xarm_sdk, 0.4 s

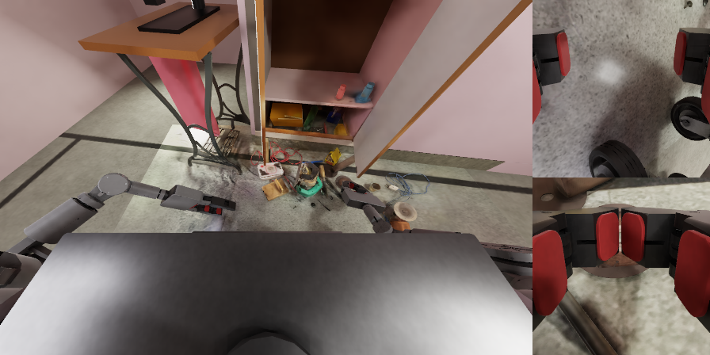R 644 -555 59, 79 -21 -57, -26 -96 -1, 3. L 426 223 158, 6 -69 -73, -6 -73 68, 106. Base. Camera 139 1 931, 54 0 -84, 0 -100 0
right.set_servo_cartesian([643.9, -554.6, 59.4, -179.0, -55.0, -16.0])
right.set_gripper_position(24)
left.set_servo_cartesian([426.5, 223.4, 157.6, 136.7, -4.7, 0.0])
left.set_gripper_position(850)
base.move(0.0, 0.0, 0.0)

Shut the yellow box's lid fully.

right.set_servo_cartesian([632.1, -551.5, 63.8, -178.9, -55.1, -16.1])
right.set_gripper_position(0)
left.set_servo_cartesian([426.5, 223.4, 157.7, 136.7, -4.8, 0.0])
base.move(-0.1, -0.1, 0.0)
